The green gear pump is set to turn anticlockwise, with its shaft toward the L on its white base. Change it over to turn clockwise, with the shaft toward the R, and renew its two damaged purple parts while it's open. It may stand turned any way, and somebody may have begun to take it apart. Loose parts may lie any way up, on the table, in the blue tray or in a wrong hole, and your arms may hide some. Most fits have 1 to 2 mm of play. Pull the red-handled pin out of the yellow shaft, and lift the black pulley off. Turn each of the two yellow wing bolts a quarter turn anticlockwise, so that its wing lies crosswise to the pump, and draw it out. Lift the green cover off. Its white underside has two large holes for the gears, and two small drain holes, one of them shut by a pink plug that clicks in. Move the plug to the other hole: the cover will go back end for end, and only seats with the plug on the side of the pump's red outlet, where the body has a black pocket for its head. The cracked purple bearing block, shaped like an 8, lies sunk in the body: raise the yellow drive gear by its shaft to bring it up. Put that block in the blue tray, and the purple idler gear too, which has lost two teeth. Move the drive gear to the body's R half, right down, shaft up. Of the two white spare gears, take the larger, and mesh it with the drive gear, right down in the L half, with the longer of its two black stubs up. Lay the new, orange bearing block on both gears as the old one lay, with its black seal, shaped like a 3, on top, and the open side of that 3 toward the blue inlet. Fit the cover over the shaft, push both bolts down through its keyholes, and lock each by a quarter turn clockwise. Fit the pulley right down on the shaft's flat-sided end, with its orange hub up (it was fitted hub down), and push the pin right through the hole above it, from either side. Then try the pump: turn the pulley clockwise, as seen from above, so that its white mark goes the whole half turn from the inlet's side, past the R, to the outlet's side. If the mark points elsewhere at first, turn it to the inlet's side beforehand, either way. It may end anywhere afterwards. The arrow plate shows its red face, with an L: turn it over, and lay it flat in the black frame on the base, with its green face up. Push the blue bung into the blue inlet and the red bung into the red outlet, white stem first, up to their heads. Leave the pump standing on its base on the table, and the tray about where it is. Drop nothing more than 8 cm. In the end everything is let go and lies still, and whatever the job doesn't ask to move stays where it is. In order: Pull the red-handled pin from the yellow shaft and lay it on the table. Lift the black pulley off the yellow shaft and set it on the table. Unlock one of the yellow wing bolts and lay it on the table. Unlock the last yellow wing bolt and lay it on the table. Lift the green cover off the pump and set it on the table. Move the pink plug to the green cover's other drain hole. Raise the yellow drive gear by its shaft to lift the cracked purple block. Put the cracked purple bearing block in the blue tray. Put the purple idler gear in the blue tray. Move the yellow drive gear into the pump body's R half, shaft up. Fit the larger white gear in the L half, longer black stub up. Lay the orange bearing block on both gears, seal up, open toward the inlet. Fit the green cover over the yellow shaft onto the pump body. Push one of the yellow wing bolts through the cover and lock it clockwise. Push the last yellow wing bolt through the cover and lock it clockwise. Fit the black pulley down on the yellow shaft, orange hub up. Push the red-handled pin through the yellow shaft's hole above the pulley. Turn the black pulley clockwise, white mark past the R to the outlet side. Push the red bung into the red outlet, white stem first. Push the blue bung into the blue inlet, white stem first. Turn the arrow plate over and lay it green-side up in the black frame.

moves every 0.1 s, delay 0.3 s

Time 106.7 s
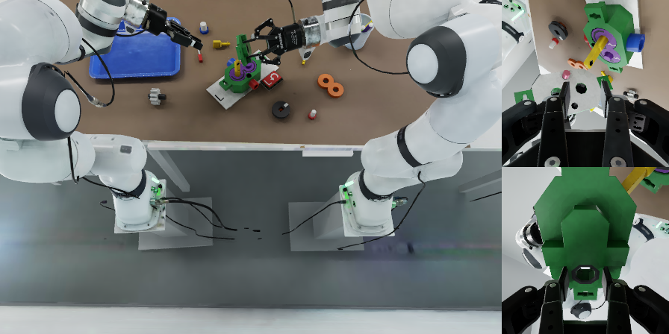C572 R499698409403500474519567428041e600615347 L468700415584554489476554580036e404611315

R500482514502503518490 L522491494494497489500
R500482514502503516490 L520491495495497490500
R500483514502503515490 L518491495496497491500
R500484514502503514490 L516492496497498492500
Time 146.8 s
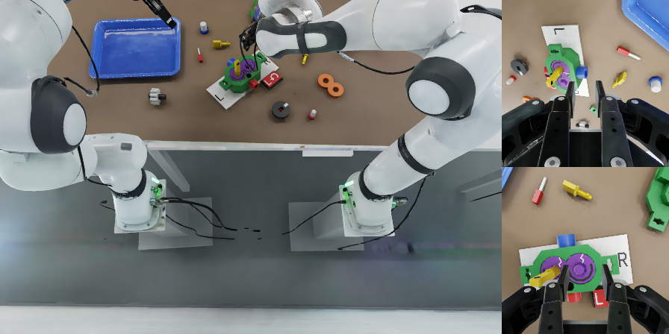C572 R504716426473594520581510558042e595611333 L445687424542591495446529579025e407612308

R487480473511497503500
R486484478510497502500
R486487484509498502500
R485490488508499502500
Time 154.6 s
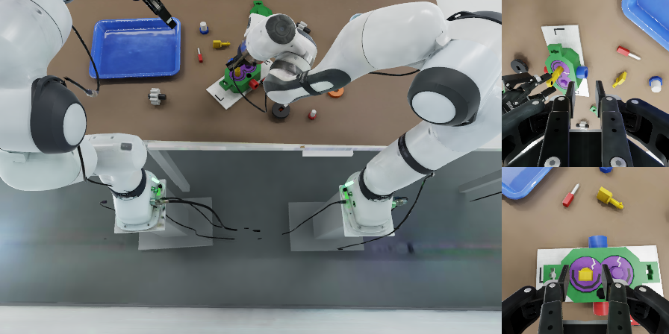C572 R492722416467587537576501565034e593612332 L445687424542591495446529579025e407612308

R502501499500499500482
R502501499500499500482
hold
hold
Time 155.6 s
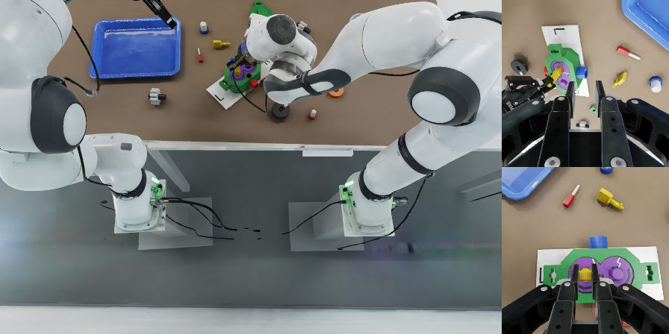C572 R492722416467587537576501565017e593612332 L445687424542591495446529579025e407612308

R502501499
R502501499
R502501499
R501501499
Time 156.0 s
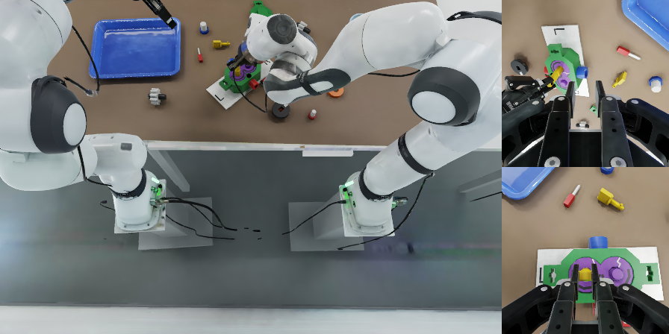C572 R492722416466587537575501566017e593612332 L445687424542591495446529579025e407612308

R501501499
R501501499
R501501499
R501501499
R501501499
R501499499 L502500500500501500540
R501497499 L503501500500503500540
R501495499 L507503501500508499540
R500492500 L510505502500513498537
R500489500 L515508502500518497523
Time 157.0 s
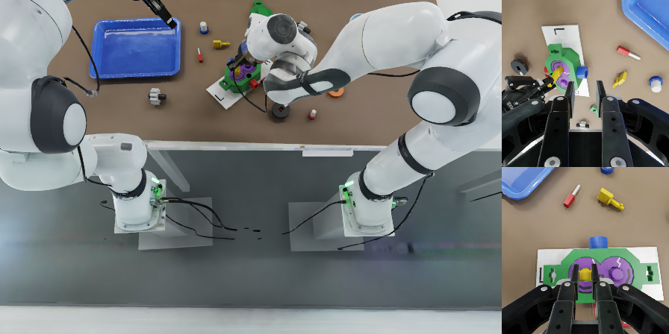C572 R492722416466587537575501566017e593612332 L445687424542591495446529579040e407612309

R500485499 L519510502500522496510
R500483499 L521510502499525495500
R500481499 L522510502499527495500
R499482500 L522509502499527495500
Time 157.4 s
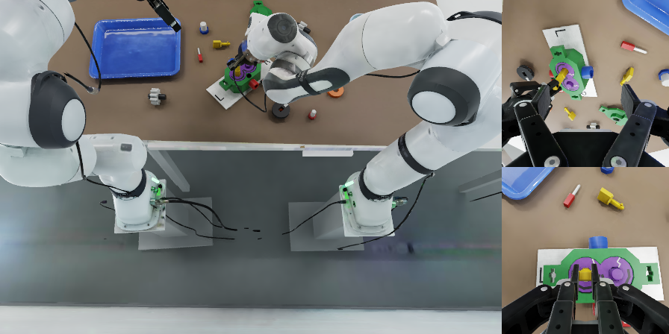C572 R492722416466587536575502566017e593612332 L448689424542590492457528586076e407612312

R499482500 L521508502499527495500
R498483500 L521508501499527495500
R498483500 L520508501499527495500
R498483500 L519508501499528496500
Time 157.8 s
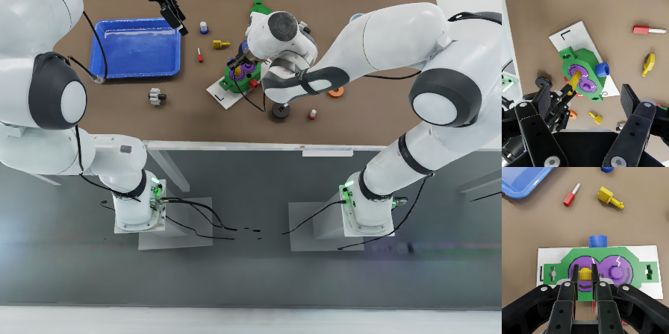C572 R493721416467587536575502566017e593611331 L456693425543588480486528595076e406611322

R498483500 L518508502500528496500
R498483500 L518509502500528497500
R498483500 L516510502500528498500
R498485501 L515510502500529499500
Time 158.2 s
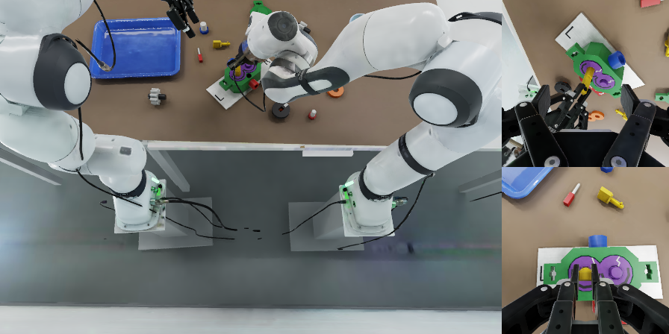C572 R493721416467587536575502566017e594611331 L464696425542585470514527595076e407612332

R498489501 L514510502500529499500
R497494502 L514509503501529498500
R497499502 L514509504501529498500
R497501502 L513509504501529498500
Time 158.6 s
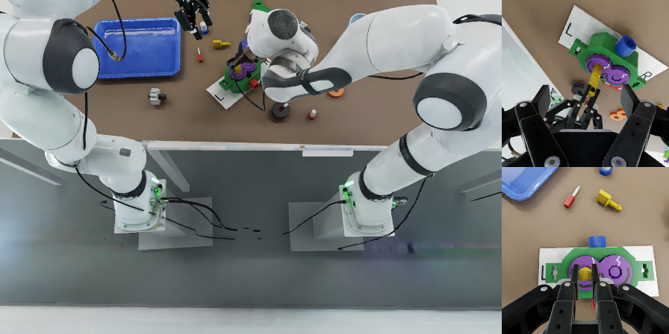C572 R493718416467587537576501566017e595611329 L470699425538584461537525590076e409614340

R497501502 L513508504501528498500
R497501502 L513508504501528498500
R497501503 L513508505501528498500
R497501502 L512508505501529499500
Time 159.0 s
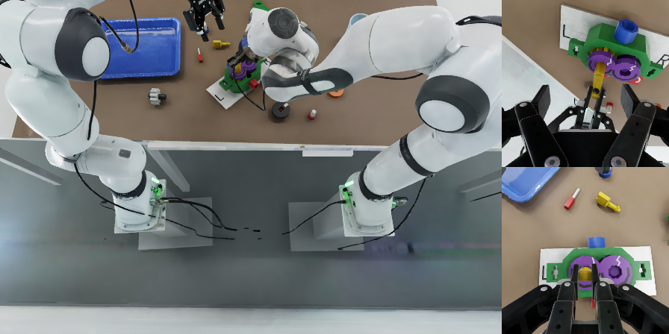C572 R493717416467587537576501566017e595611328 L477703426530583453562521576076e412617350

R497501502 L512508506501529499500
R497501502 L512508506501529498500
R497501502 L513507507501528498500
R497501502 L512507508501528498500
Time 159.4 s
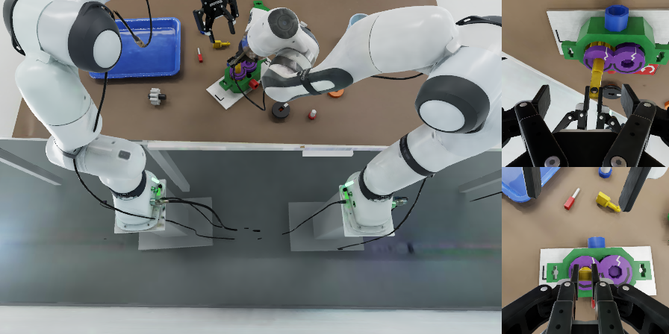C572 R493717416467587537576501565017e595611328 L484707425518583448583516554076e416621359

R497501502 L512507508501528498500
R497501502 L512506509501528498500
R497501503 L512506509501528498500
R497501502 L511506510501528497500
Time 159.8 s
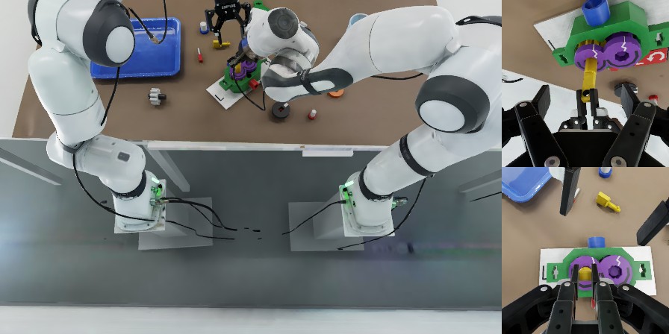C572 R493717416467587537576501565017e595611328 L491710426507584446595511528076e421627366

R497502502 L511506510502527497500
R497503501 L511505511502527497500
R498503501 L511504511502527498500
R498503502 L511504511502527498500
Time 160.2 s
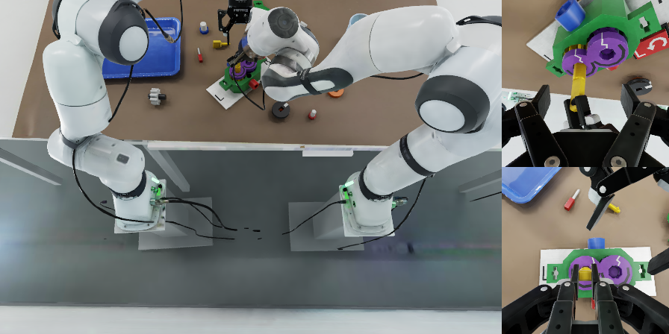C572 R493716416467587537576501565017e595611328 L498714426496584447600505501076e427633372

R498503502 L511504511502526498500
R498503502 L505501511501519499500
R498503501 L500502509501514500500
R498503501 L495502508501510500500
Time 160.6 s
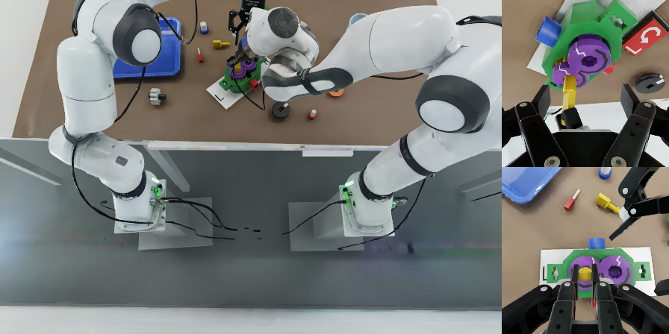C572 R493716416467587537576501565017e595611328 L504718426485586451596501473076e432638375

R497502501 L492502507501509500500
R497502501 L492502507501508500500
R497502501 L491500508502506501500
R498502501 L491501507502504501500
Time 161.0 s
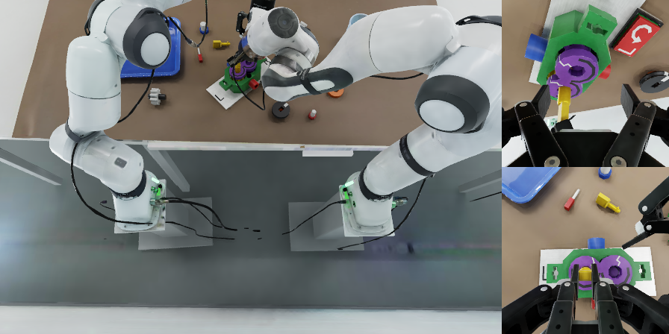C572 R493716416467587537576501565017e595611328 L507720426482586453593499463076e436641376

R498502501 L490502506502502501500
R498502501 L489503505
R498502501 L488503505
R498502501 L488501505
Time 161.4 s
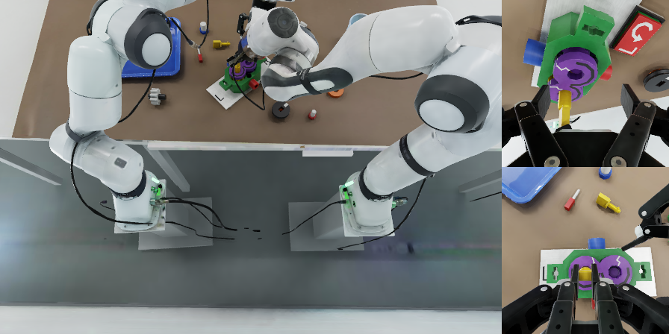C572 R493716416467587537576501565017e595611328 L507722425480586453591498458076e436642376

R498502501 L488498506
R498501501 L488496506
L488495507
L488495507502501502500
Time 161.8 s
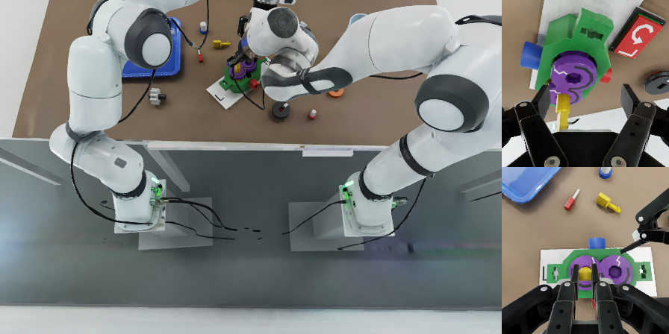C572 R493717416467587537576501565017e595611329 L507724425480586453591498458076e436642377

L488495507502501502500
L488495507502501502500
L488495507502501502500
L488495507
L489495505
L492494503
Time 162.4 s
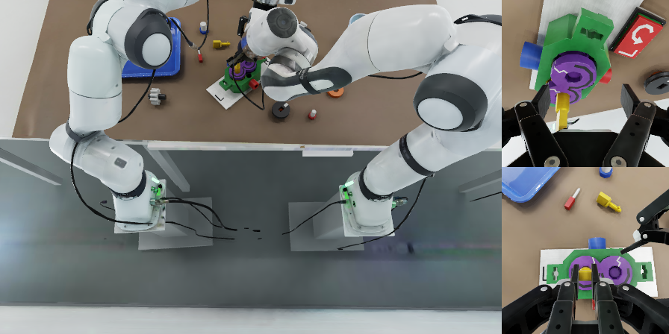C572 R492717416467587537576501565017e595611329 L507724425480586453591498458076e436642377

L493494501
L495495500
L495495499
L495495499
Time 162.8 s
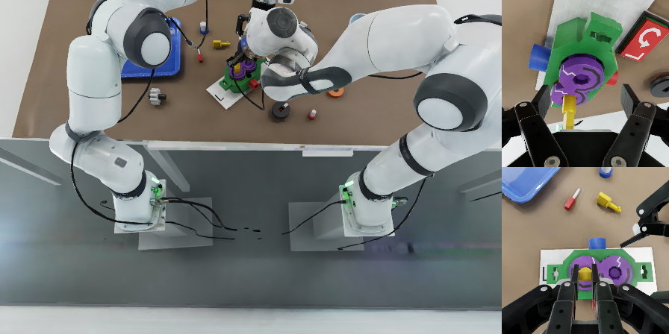C572 R492717416467587537576501565017e595611329 L505724427479587455590500457076e436642377

L495495499
L495495499
L495495499
L495495499
L496496500
L497497500
L498498499
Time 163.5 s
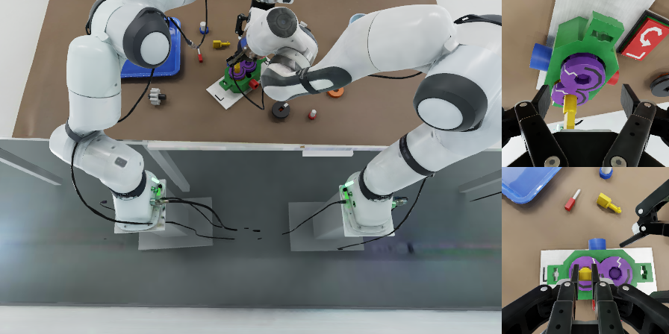C572 R492717416467587537576501565017e595611329 L505724427478586455590500457076e435642377

L499498499
L499498499
L499498499
L499498499
L499498499
L499499499
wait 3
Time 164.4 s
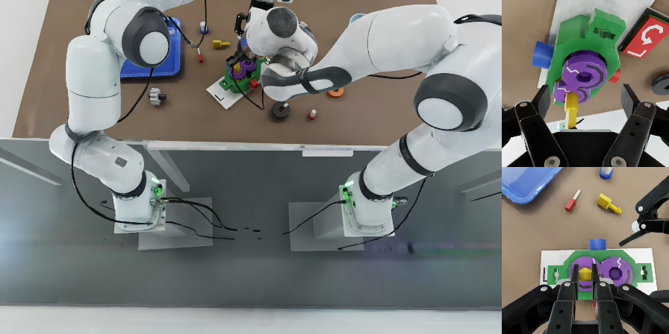C572 R492717416467587537576501565017e595611329 L505723427478586455590500457076e435642377

hold
L498505497501501500500
L496509494501502501500
L495514491
L496517491501502500500
L497517492
L497514494
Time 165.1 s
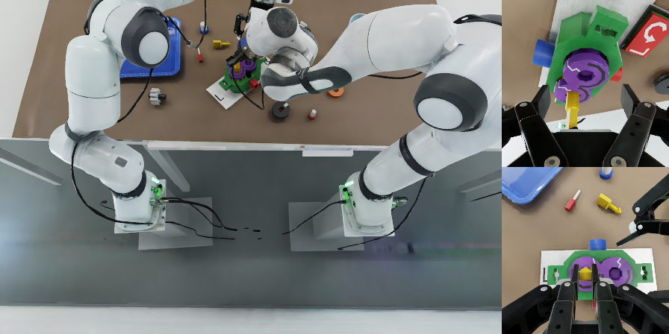C572 R492717416467587537576501565017e595611329 L503724425476586455590501456076e435641376

L498512496
L498510497
L498510497
L499508498
